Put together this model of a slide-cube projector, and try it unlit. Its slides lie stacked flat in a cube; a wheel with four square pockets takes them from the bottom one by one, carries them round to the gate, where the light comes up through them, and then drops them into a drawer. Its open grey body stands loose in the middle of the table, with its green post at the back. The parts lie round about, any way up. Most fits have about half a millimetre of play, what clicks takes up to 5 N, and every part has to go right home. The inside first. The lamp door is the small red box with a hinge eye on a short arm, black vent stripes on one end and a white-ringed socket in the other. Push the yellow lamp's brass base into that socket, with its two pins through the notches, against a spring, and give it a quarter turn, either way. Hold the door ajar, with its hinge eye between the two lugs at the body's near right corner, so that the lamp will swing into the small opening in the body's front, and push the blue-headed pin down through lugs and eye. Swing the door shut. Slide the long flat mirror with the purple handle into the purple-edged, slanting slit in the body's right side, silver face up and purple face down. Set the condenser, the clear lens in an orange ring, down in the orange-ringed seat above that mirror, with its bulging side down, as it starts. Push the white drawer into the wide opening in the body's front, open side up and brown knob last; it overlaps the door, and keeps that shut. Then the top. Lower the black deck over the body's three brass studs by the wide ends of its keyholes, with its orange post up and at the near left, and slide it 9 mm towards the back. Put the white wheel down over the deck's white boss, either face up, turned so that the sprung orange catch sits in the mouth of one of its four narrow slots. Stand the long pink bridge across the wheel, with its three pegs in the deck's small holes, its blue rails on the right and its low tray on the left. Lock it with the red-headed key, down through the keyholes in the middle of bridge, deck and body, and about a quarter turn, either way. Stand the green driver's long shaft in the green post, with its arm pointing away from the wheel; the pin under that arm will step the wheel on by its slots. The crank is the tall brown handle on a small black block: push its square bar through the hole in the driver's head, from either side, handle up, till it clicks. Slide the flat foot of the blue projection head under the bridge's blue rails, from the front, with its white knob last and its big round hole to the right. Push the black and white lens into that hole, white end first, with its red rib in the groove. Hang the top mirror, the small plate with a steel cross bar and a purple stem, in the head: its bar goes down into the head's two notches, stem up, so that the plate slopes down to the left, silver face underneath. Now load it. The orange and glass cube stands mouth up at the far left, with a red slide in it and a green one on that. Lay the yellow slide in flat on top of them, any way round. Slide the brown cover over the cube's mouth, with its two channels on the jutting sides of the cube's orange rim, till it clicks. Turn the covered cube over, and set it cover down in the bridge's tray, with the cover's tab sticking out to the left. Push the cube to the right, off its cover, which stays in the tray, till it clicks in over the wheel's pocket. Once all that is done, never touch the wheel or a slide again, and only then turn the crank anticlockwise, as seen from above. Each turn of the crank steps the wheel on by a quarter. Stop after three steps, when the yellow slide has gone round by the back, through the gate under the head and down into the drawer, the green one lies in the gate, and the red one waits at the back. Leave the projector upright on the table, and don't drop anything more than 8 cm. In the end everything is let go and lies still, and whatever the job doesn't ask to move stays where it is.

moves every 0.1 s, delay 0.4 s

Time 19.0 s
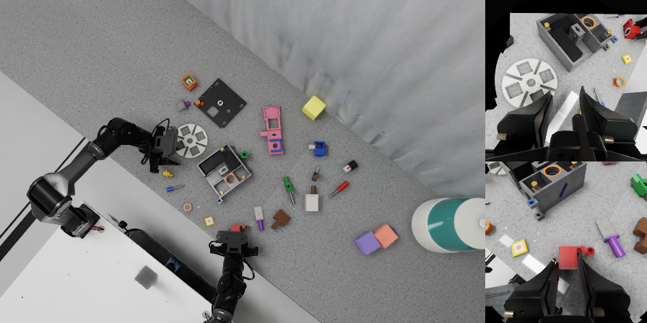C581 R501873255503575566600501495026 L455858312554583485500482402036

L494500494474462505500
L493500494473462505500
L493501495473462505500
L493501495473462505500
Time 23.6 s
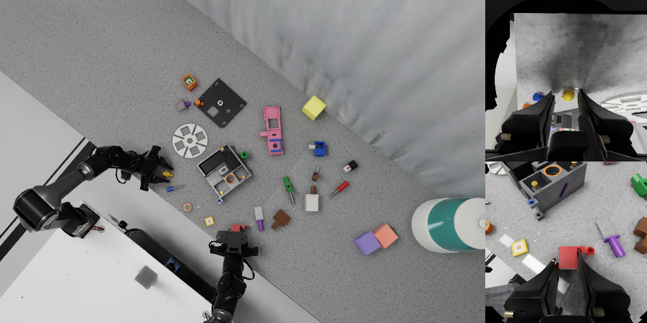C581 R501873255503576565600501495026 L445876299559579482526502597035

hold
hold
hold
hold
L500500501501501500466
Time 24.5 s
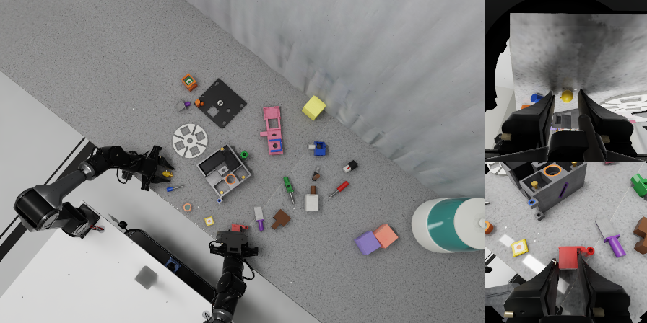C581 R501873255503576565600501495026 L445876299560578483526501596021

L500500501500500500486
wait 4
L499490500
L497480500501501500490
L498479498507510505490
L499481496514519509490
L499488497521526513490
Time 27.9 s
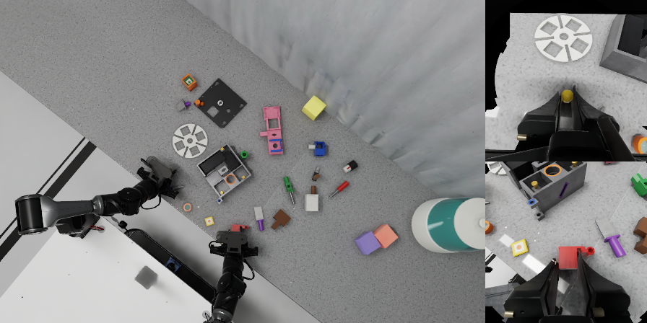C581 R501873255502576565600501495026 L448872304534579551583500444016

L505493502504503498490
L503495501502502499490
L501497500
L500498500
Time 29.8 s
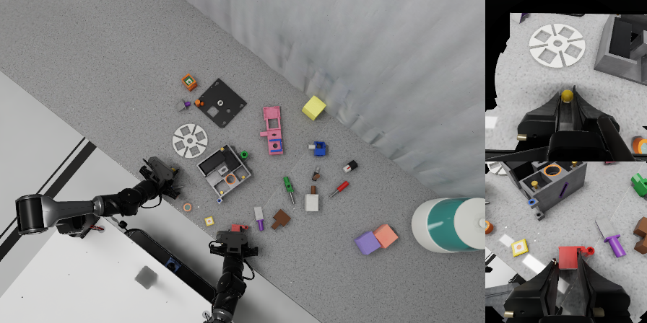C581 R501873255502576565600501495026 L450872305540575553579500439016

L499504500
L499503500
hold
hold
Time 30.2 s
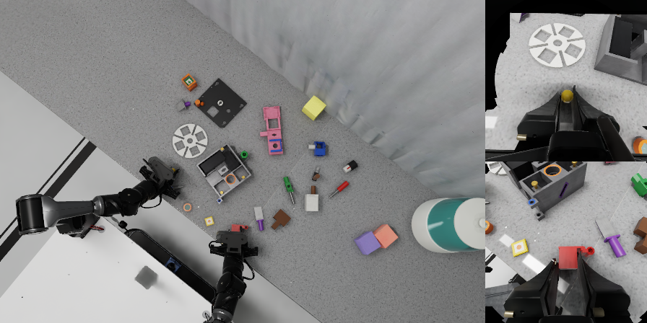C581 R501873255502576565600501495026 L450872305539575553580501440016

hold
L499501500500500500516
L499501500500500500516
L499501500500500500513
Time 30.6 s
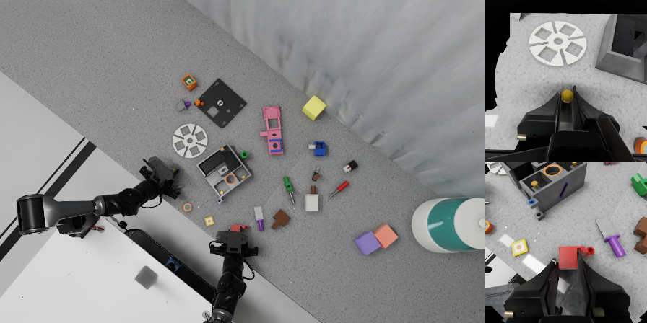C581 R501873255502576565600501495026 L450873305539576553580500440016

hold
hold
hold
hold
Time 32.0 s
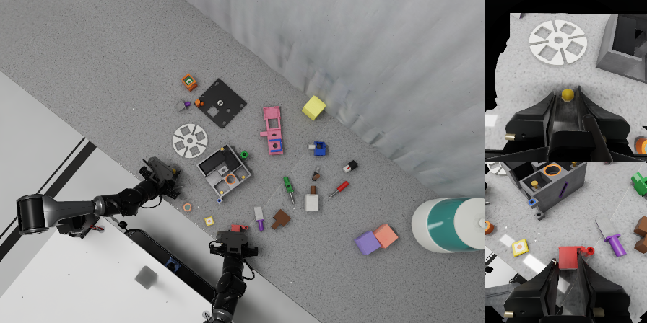C581 R500872254502576564600501495026 L449872304539576552580500440030

R486463539527478468490 L498491500488526526500
R481459542530477469490 L499494499484531522500
R475455546533477471490 L501494498483536514500
R467452549536477473490 L503492497483538507500
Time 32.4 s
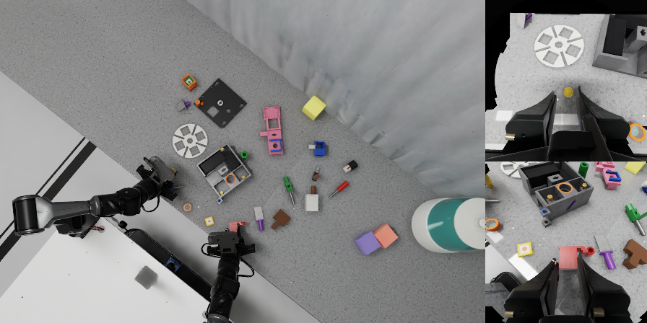C581 R498865259508567573597476510026 L448864303528584547572514432030

R470444552539477477490 L506493497485536499500
R476436553541475479490 L508494497487532494500
R476445541533470486490 L511502496491521493500
R473455529526465493490 L512510496494512494500
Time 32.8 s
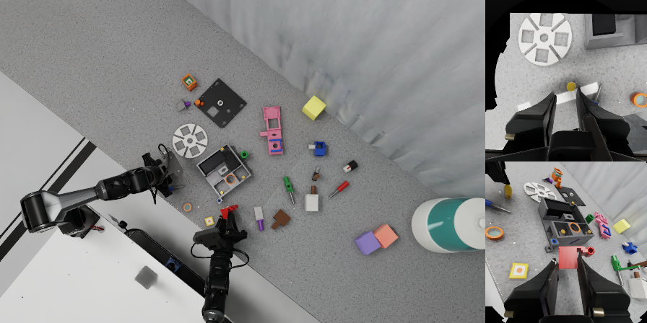C581 R492857273505543590580445522026 L447863303520595523539513409030

R475474513516471498490 L512508496496504495500
R479488503511478501490 L510504496497501495500
R486488500509488502490 L509499495497499495500
R492482500509494503490 L508497495497499495500
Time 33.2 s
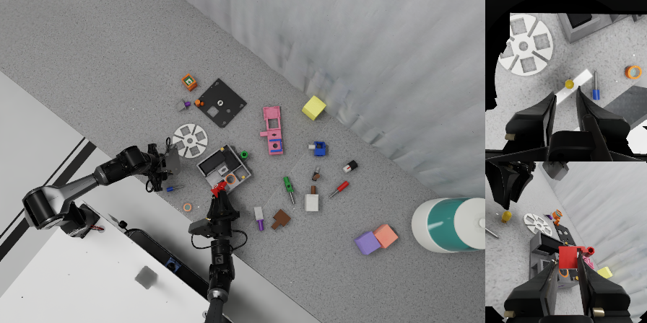C581 R486847287483517597561425524026 L447865304525597507513504401030

R495476501509497503490 L508497495497499495500
R497475500509498503490 L508497495497499495500
R497475500509499503490 L506497496497499496500
R497475501508499503490 L504498497498499497500
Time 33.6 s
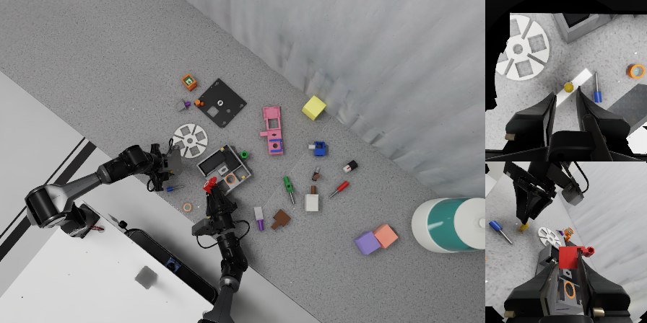C581 R481850288466515593556424533026 L448866304525597506511504401030

R498479501507499502490 L502498499
R499483500506500502490
R500489500504500501490
R501494500
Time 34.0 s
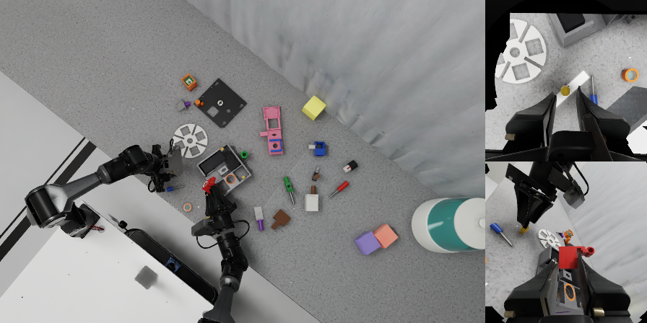C581 R480848288465512593557424531026 L450866302528596504512500401030

hold
hold
hold
hold
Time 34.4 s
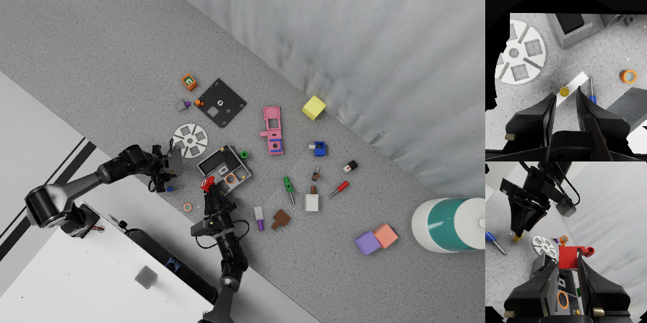C581 R480844288464507593558423528026 L450866302529596503512500401030

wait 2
L501505501
L501511502
L502515502
L502518502
L502517502
L502516501
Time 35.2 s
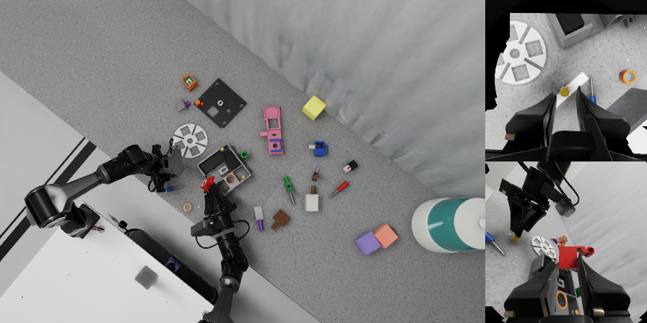C581 R480844288464507593558423527026 L450866302529595504512500401030

L502513501
L502511500
L501508500
L500506499
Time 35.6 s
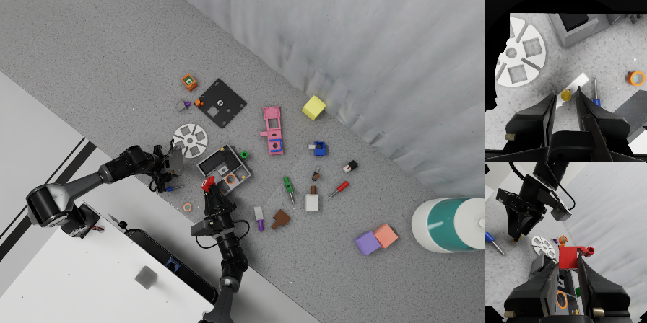C581 R480844288464507593557423527026 L451870303530595504512500401030

L500505499
L500505499
L500505499
L500504499
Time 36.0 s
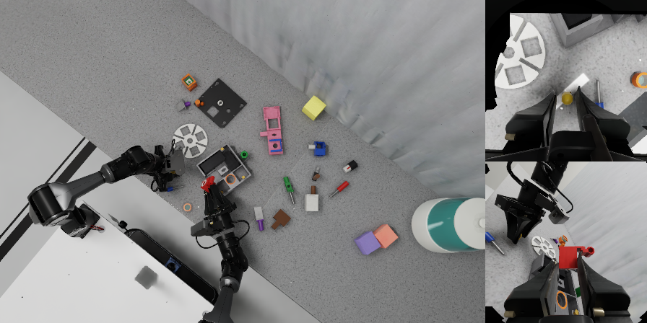C581 R480844288465507593557423527026 L451872303530595504513500401030

L500502500
hold
hold
hold
hold
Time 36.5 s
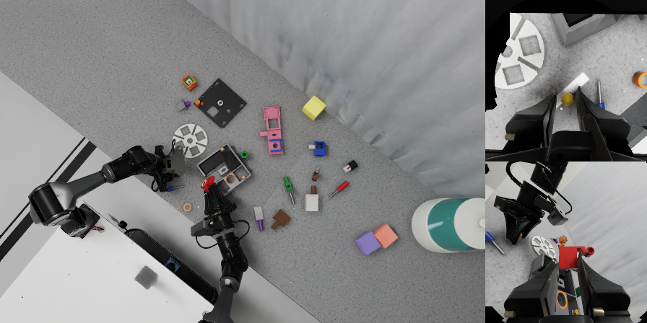C581 R480844288465507593557423527026 L451873303529596504513500401030

L500500500500500500470
L500500500500500500470
L500500500500500500484
L500500500500500500486
L500500500500500500486
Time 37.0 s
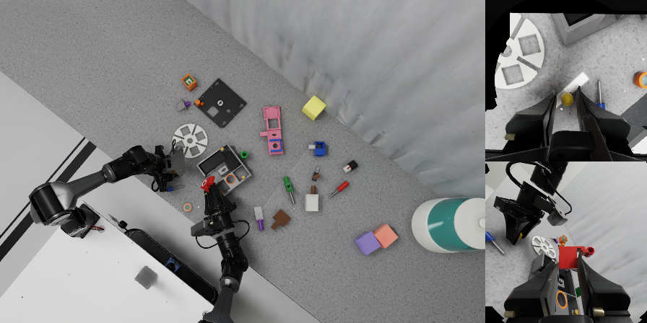C581 R480844288465507593557423527026 L451873303529596504513500401017

L500500500500500500486
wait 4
L500489500
L499479500
L502474498495489498490
L505472496490479496490
L508474495484469494490
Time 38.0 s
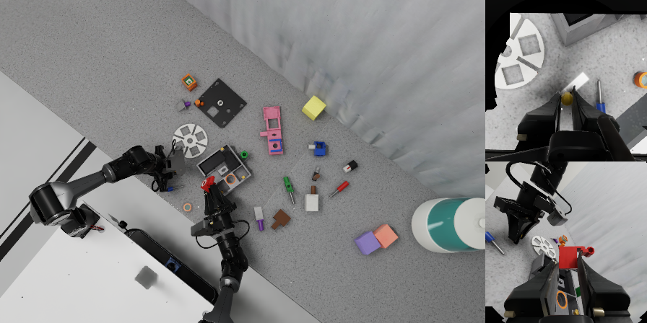C581 R480844288465507593557423527026 L451873303529596504513500401016

L510475494480464494490
L512476494478462494490
L513476493477462494490
L514477492476462495490
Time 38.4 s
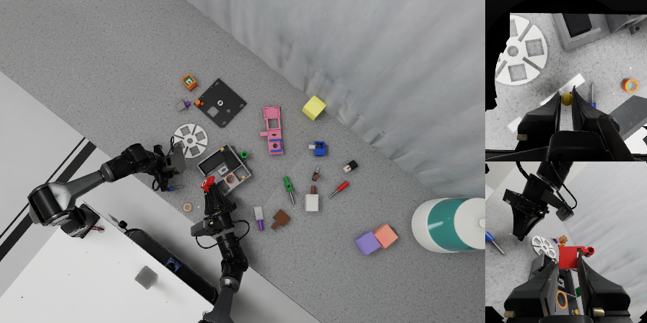C581 R480844288465507593557423527026 L452867302530595501529491405016

L514477492475462495490
L514477492474463496490
L514478492474463496490
L514478492473464497490
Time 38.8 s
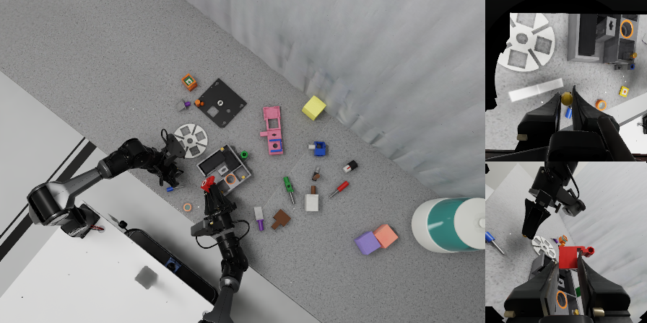C581 R480844288465507593557423527026 L456861301537593493563470429016

L515478492472464497490
L515476492470465498490
L515476491469465498490
L515476491468466498490
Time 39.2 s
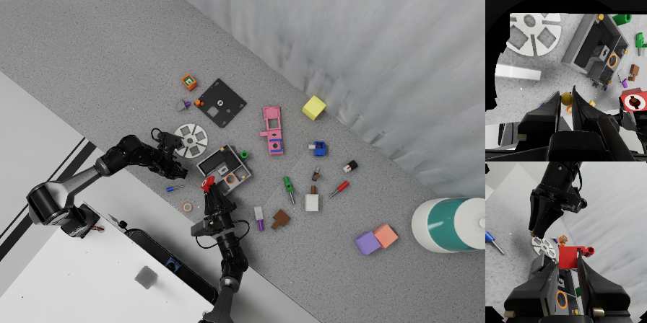C581 R480844288465507593557423527026 L459856300544589486584454470016

L515476490468467499490
L516475490467468499490
L516475490466469500490
L515477490468472500490
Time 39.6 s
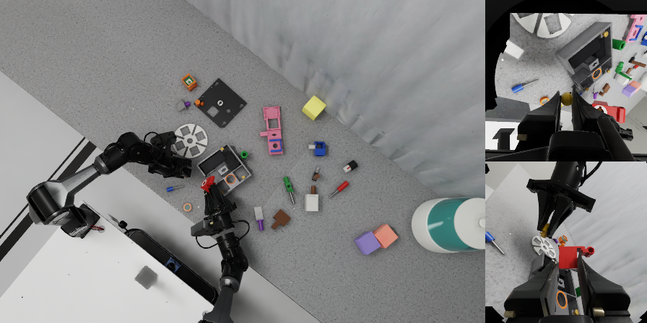C581 R480844288465507593557423527026 L463850298551583479586452519016

L514479490470475500490
L515485489477482499490
L517491487484489499490
L514493491491494498490
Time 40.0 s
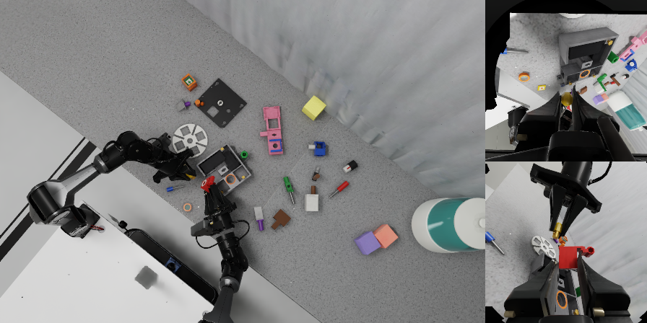C581 R480844288465507593557423527026 L467845295558577473572466560016

L510492492494497497490
L507490494496499497490
L505490494496499497490
L505491494496499497490
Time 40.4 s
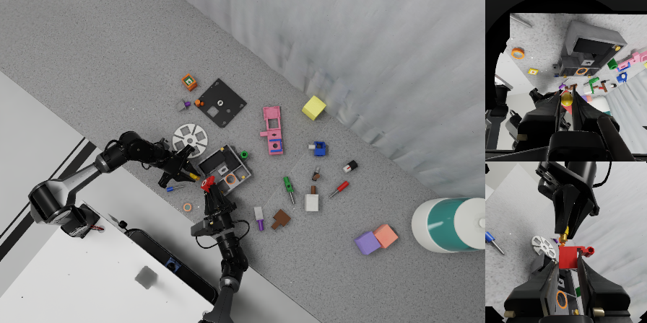C581 R480844288465507593557423527026 L471844294561573470562479576016

L504491493497499497490
L504492494498500498490
L502494496
L501495498
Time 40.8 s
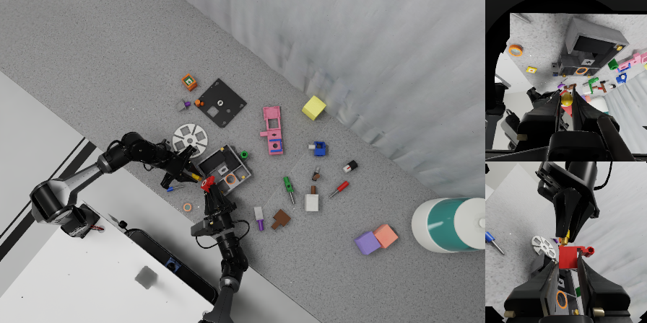C581 R480844288465507593557423527026 L471844293562572470560480577016

L500497499
L499498499
L499499499
hold
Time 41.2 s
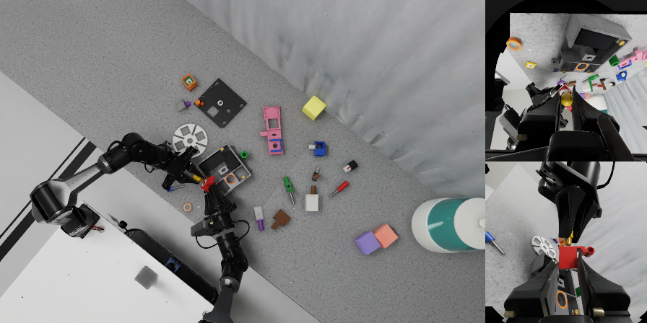C581 R480844288465507593557423527026 L473843292563571469560481578016

hold
hold
hold
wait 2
L500501499500499499490
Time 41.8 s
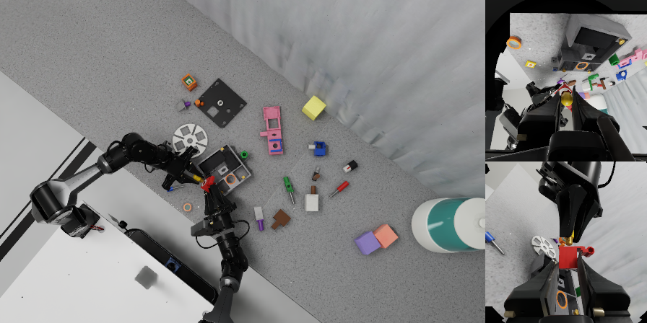C581 R480844288465507593557423527026 L473842292563571469560481578016

L501502498500498498490
L502504498
L503505499
L502505501
L501504501
L501505501
L501505501
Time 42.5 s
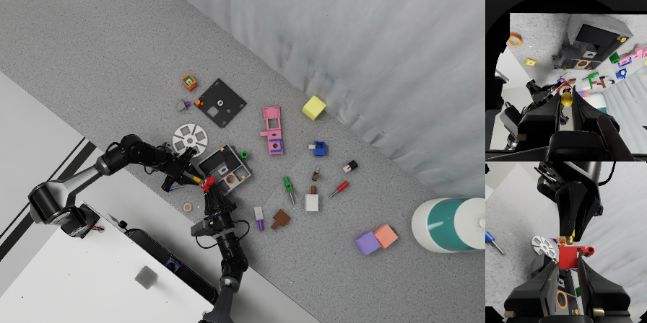C581 R480844288465507593557423527026 L473842291565570469559480579016

L500504501
L500504501
L500502501
hold
hold
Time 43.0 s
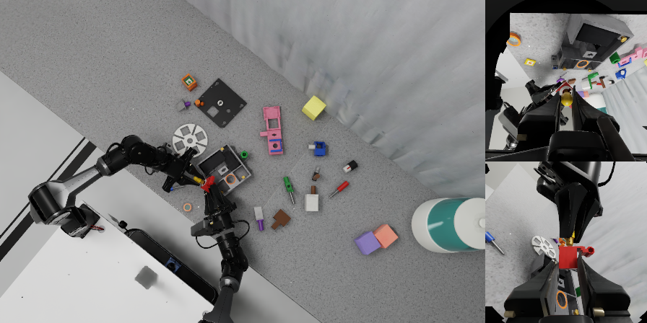C581 R480844288465507593557423527026 L473842291565570470558480579016

hold
L501501500
L502502498500500499490
L502501498
L503501498
L502501499
L502502500
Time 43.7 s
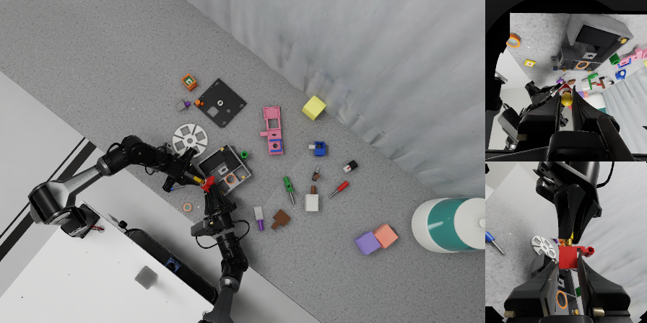C581 R480844288465507593557423527026 L473843291565569470558479579016

L501502500
L500503499
L500502498
L501501498
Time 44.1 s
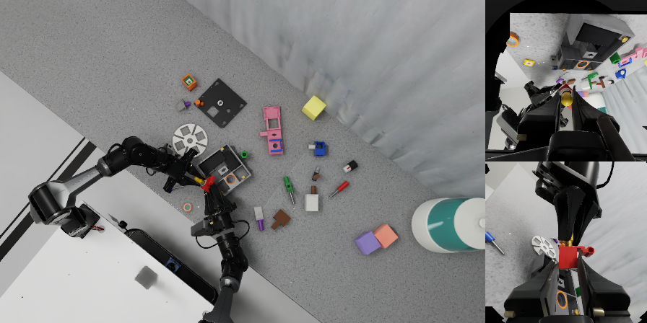C581 R480844288465507593557423527026 L474843291566569470558479579016

L502500498
L502501499
L503502499
L504502498
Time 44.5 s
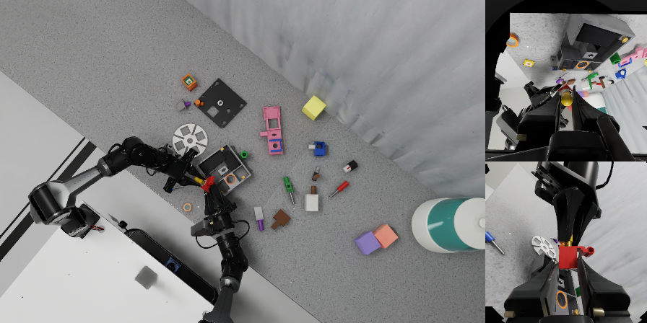C581 R480844288465507593557423527026 L474843291566569470558479579016

L504502498
L503502498
L502501498
L501501499
L501501499
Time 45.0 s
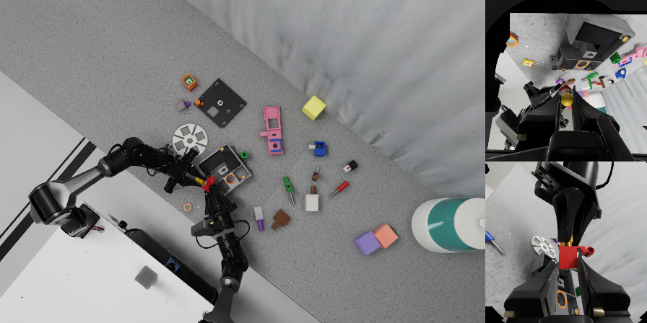C581 R480844288465507593557423527026 L475844291566569470558478579016

L501501499
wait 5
L501500499
L502500499
L502501499
L502501499
L502501499
L502501499
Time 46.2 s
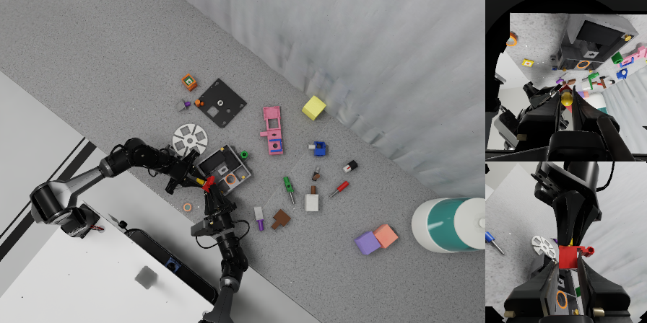C581 R480844288465507593557423527026 L475844290566569470558479579016

L502501499
L502500499
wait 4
L500500499507504496490
L500499499514508492490
L499500500519512489490
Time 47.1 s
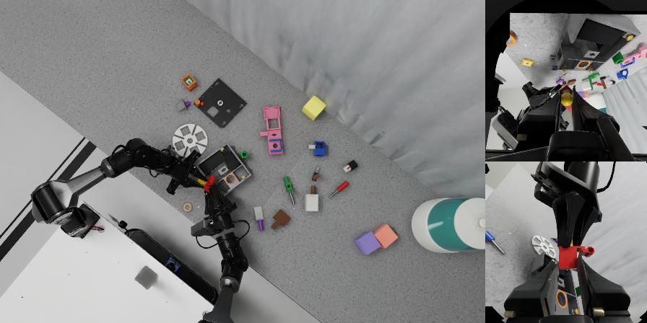C581 R480844288465507593557423527026 L476845290566569470558479579016

L499500500521513488490
L499500499522513488490
L498500499523512488490
L498500499523512488490
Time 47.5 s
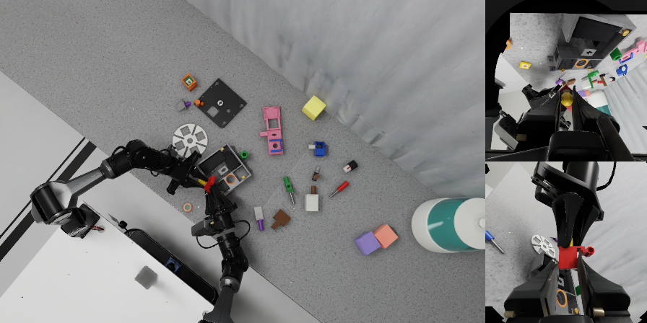C581 R481844288465507593557423527026 L477845290568568473561467572016

L498500499523513488490
L498500499523513488490
L498500499523513488490
L498500499523513488490
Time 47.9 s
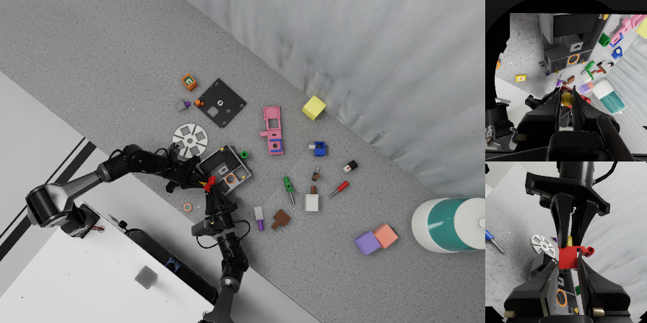C581 R481844288465507594557423527026 L477845291574564479564444553016

L498500499523514488490
L497500499523514488490
L497500498523514488490
L497500498522514488490
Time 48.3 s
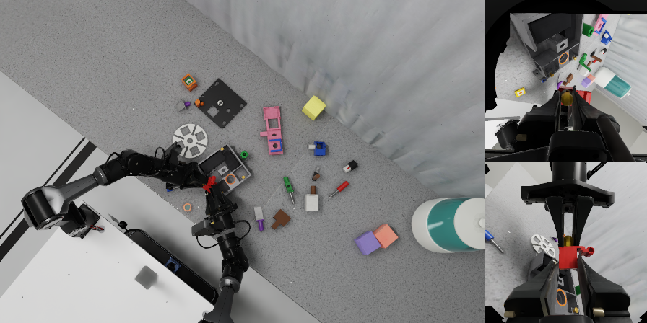C581 R481844288466507594558423527026 L478844291580558483560425528016

L497500498522514488490
L497500499523514488490
L497500499523514487490
R498500500 L497500499522514487490
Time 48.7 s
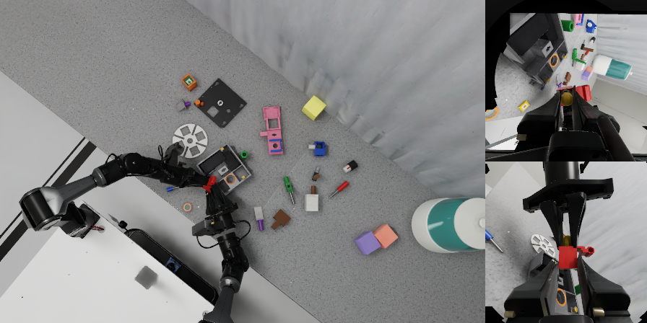C581 R481844288466507594558423527026 L478844291585551485551414500016

R498500500 L497500498522514487490
L497500497514511491490
L497500497507507495490
L497500497501504498490
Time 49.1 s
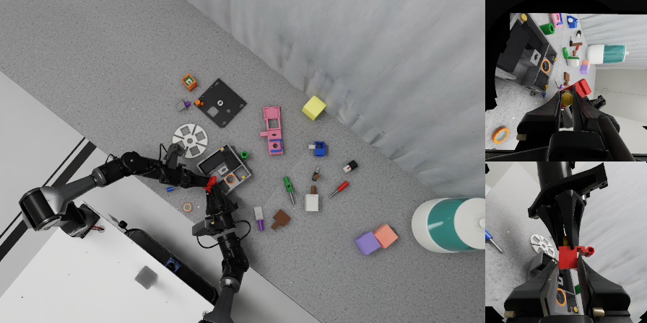C581 R481844288466507594558423527026 L479843292589543485537412471016

L497500497499503499490
L497500497499503499490
L497500497499503499490
L498500497499503499490
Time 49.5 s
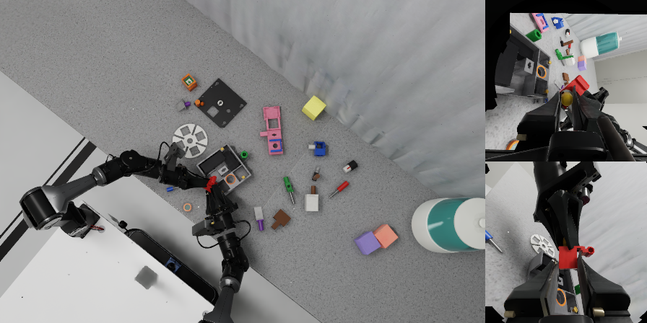C581 R481844288466507594558423527026 L479843291591539484529415457016

L499500497
L500500497
hold
hold
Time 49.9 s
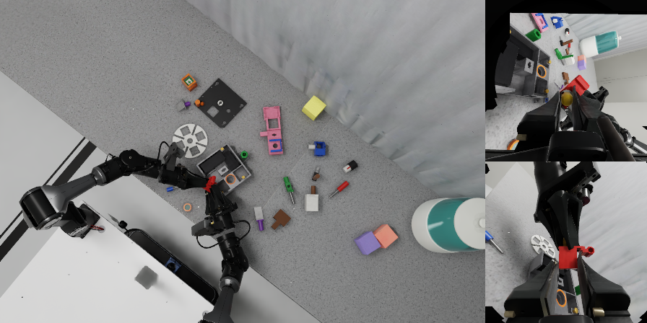C581 R481844288465507594558423527026 L478842291591539483528414457016

hold
L499500500500500500524
L499499501500499500524
L499499501500500500518
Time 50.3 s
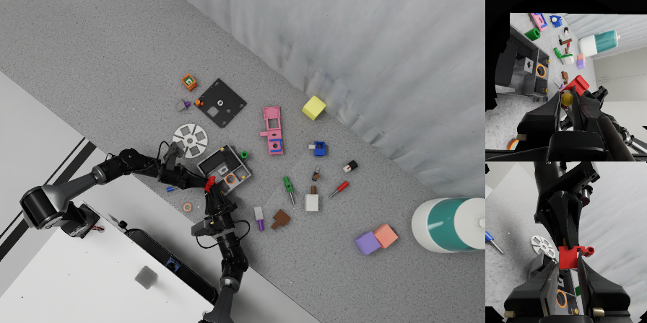C581 R480844288465507593558423527026 L478842291591538482527414457016

R502501500
R502501500
R502501500
R502501500
R502501500
